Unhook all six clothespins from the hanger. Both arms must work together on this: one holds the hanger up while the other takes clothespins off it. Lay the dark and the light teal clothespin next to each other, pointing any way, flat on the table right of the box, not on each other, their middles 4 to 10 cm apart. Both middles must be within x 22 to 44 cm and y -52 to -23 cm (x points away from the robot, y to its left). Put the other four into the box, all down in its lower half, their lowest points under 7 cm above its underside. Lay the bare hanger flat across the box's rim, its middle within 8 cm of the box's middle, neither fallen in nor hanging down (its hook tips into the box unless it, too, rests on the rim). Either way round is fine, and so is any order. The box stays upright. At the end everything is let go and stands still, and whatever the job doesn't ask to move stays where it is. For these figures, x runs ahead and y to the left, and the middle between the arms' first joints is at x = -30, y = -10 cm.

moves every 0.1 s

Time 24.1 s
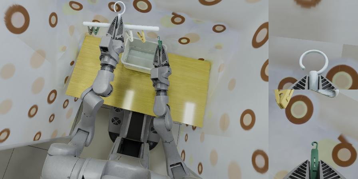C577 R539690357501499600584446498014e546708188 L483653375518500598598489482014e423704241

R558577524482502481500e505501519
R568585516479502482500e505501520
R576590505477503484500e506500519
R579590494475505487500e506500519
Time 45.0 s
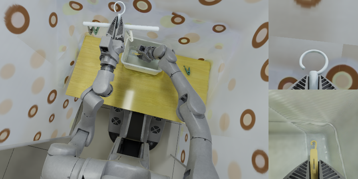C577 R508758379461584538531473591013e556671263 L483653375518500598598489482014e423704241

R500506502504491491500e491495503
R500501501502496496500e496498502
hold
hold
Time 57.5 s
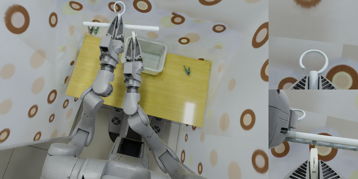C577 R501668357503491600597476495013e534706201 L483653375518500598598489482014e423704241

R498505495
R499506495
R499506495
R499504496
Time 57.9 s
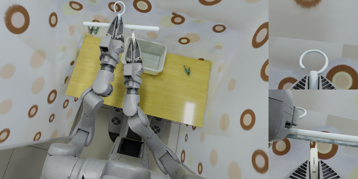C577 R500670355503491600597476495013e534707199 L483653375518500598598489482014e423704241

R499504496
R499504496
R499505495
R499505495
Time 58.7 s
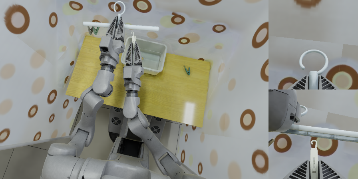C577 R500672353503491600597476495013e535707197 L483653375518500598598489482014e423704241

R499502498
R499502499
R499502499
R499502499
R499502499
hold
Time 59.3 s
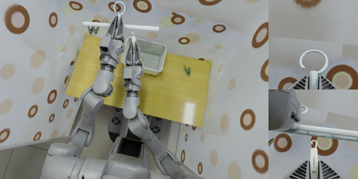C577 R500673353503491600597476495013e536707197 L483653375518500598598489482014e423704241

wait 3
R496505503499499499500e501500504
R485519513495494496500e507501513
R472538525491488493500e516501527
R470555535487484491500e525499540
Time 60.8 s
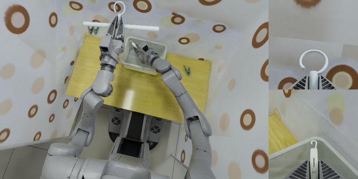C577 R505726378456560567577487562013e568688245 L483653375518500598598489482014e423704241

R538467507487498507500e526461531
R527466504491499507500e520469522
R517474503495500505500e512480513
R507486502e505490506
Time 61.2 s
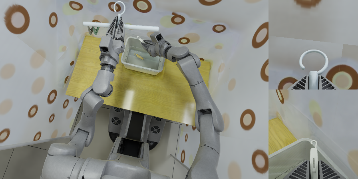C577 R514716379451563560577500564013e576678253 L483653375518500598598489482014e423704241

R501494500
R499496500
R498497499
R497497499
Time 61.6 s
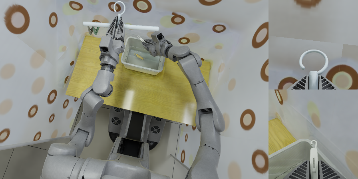C577 R515716379451563560577500564013e576677253 L483653375518500598598489482014e423704241

R497497499
R498498499
R499499499
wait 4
R497503501500499499500e499498502
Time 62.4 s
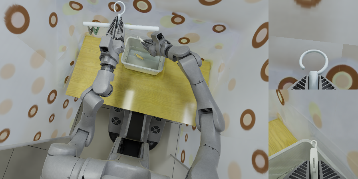C577 R514716379450564559577501564013e576677254 L483653375518500598598489482014e423704241

R492513503500496497500e494497505
R485527505499493494500e488495510
R483539506500490489500e483492513
R485545504500486485500e480489515
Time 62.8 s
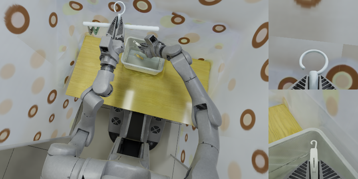C577 R508730379451571551568494573013e571675257 L483653375518500598598489482014e423704241

R493549501500483482500e478487517
R506549498499482479500e478485516
R519546495499482476500e479485515
R531537495499482475500e481485513
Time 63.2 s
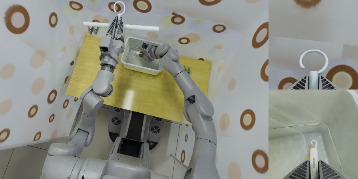C577 R511750376462584539546481587013e564670262 L483653375518500598598489482014e423704241

R537527495498484477500e484486511
R536515498498489482500e488488508
R525505501499493489500e493493505
R511500502500497495500e497497502
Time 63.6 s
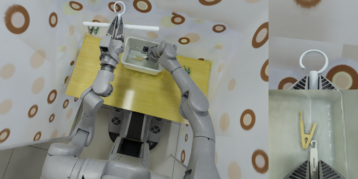C577 R524759373479593530525475594013e559666266 L483653375518500598598489482014e423704241

R503500502
R502500501
R503500501
R503501501
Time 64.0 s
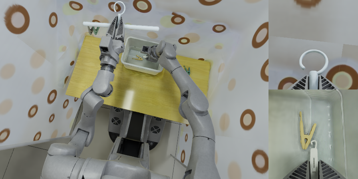C577 R524759374479593530524475594013e558666266 L483653375518500598598489482014e423704241

R503501501
R502500501
hold
hold
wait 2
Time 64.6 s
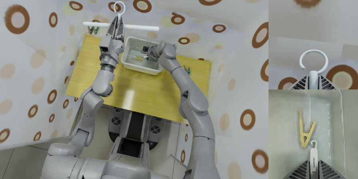C577 R525759374480593530524475594013e558666266 L483653375518500598598489482014e423704241

R500500500500500500523
R500500500500500500523
R500500500500500500514
hold
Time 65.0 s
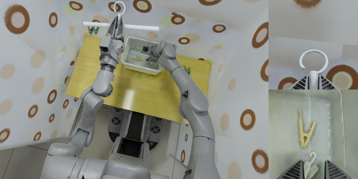C577 R525759374480593530524475594035e558666266 L483653375518500598598489482014e423704241

hold
hold
hold
hold
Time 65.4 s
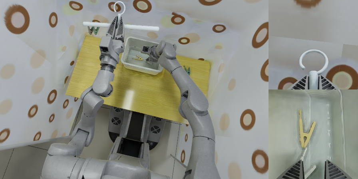C577 R525759374480593530524475594035e559666266 L483653375518500598598489482014e423704241

hold
R496493501502500501500
R492487502503501503500
R486474504505503506500
R479464504506504509500
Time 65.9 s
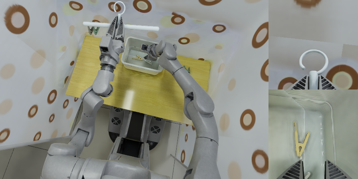C577 R520750376476590537527470592035e565666264 L483653375518500598598489482014e423704241

R477460504508504511500
R477460504508504511500
R483470502509505512500
R488477502510505513500
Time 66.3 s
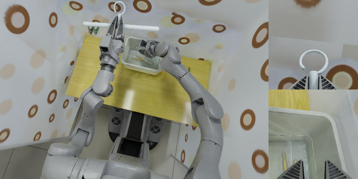C577 R511732380464578551538462584035e573670259 L483653375518500598598489482014e423704241

R495490498509505513500
R497494498510505514500
R497495497511505515506
R497496496510505515506
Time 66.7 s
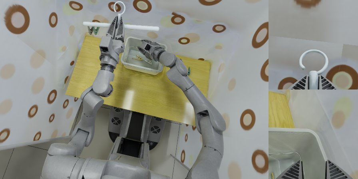C577 R510726382455560566552457574038e579681248 L483653375518500598598489482014e423704241

R496497496510504514505
R495495497510504514500
R495494498510505515500
R496493499511505515500
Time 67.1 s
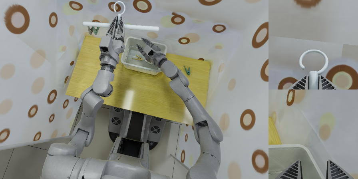C577 R509720383450538578565456562041e579690236 L483653375518500598598489482014e423704241

R496494499511505515500
R496493499511505515500
R496492499510505515500
R497492500510504514500
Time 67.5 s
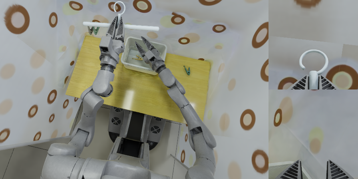C577 R508716384451514586577461551041e574697228 L483653375518500598598489482014e423704241

R498494501507503510500
R500496501505503507500
R501497501503502504500
hold
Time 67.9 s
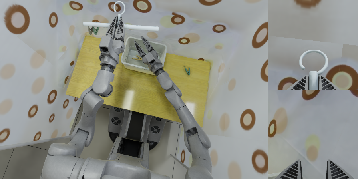C577 R507714384452505588581464546041e569699227 L483653375518500598598489482014e423704241

R502501500
R503501500
R503500500
R502500500
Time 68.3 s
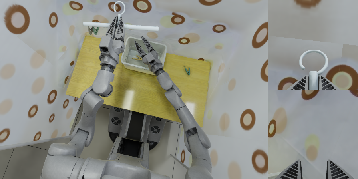C577 R507714384452505588581464546041e569699226 L483653375518500598598489482014e424704241

hold
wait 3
L500507505498498498490e509501502
L504526515492492496490e532503506
L516543520487486493490e560502511
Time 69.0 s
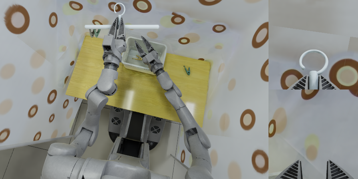C577 R507715384452505588581464546041e569699226 L484661378510507599598485491014e432704242

L537546514484485493490e579496512
L554531502486488495490e583487511
L558510492490492498490e572481509
L542498490494495499490e547484505
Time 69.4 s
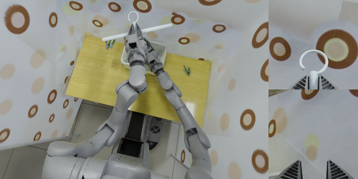C577 R507714384452505588581464546041e569699226 L503672378495524597598481510014e459700246

L519495495498498499490e521492503
L504497499
hold
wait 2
R488499492499498506500e495503496
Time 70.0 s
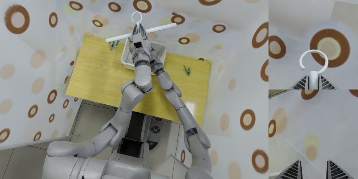C577 R507714384452504588582465546041e567700225 L505672378494525597597481511014e463699247

R462493473496494521500e479512484
R443481453494490540500e459519469
R451468443496492551500e445521457
R483465446498498552500e441516452
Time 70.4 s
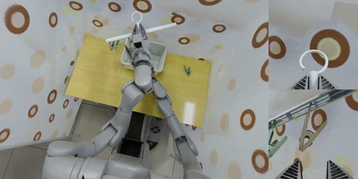C577 R492702367449478583582514555041e554706215 L505671378494525597597481511014e463699247

R512474457499504544500e448508456
R519489472499505528500e465503470
R508499487499502512500e484500487
R501501496500501504500
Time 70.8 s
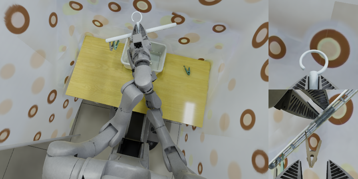C577 R497697357462463585575541551041e541708204 L505671378494525597597481511014e463699247

hold
hold
hold
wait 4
R499498503501499499500
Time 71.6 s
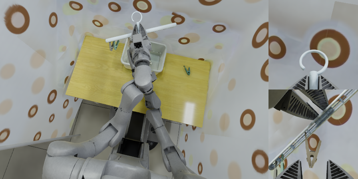C577 R497697357463463585575542551041e541707204 L505671378494525597597481511014e463699247

R498496505501498498500
R498492509503497498500
R497490512504496497500
R498489514504498498500
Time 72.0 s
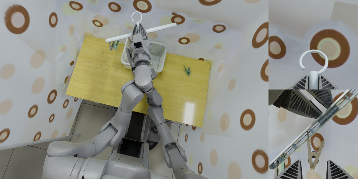C577 R495696360458461582574538556041e542707209 L505671378494525597597481511014e463699247

R498488513503499499500
R497490511
R498491509
R498494507
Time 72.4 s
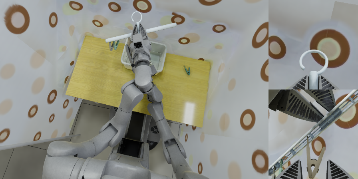C577 R494692364457460581574536557041e541706213 L505671378494525597597481511014e463699247

R498496506
R498497505
R498497505
R497497505
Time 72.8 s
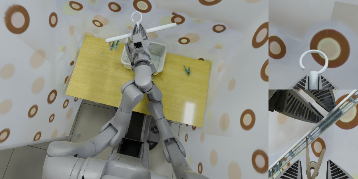C577 R494691365457460581574536557041e541705215 L505671378494525597597481511014e463699247

R497497505
R498498503500500499495
R498499501500500499495
R498499500500499499492
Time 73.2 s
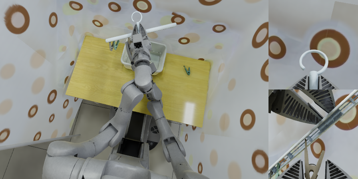C577 R494691366458460581574537557035e540705215 L505671378494525597597481511014e463699247

R497500500500499499492
R497500500500500499492
R498499500500500500492
R499499500500500500492
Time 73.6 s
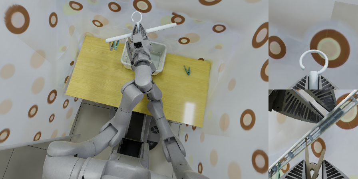C577 R493691366457460581574536557025e541705215 L505671378494525597597481511014e463699247

R500499500500500500492
R500499500500500500495
R500500500500500500492
R500501500500500500495
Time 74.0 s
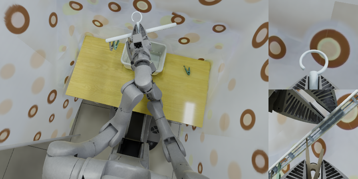C577 R493691366457460581574536557023e541705215 L505671378494525597597481511014e463699247

R500501500500500500495
R500501500500500500506
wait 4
R500499499497499501500
R499499498494499501500
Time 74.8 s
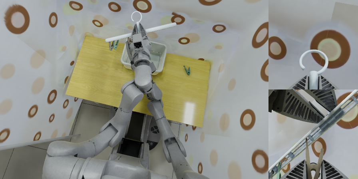C577 R493690366457462582573538557023e542706214 L505671378493524597597481512014e463699247

R499500496491498502500
R499501494489498502500
R499500494489498502500
R500500494490498502500
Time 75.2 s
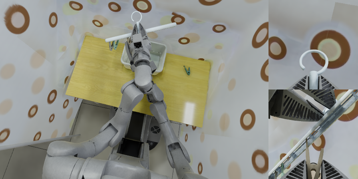C577 R492690365455472585571546553023e546707208 L505671378493524597597481512014e463699247

R500499494490498503500
R500499494490498503500
R500499494489498503500
R499498494489497503500
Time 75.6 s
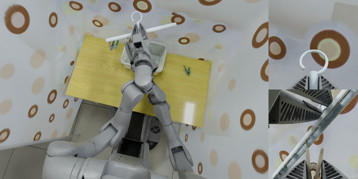C577 R492690363454484587567558546023e550708205 L505671378493525597597481512014e463699247

R499498495491497502500
R498497497492496503500
R498495498492494505500
R498495499493494505500
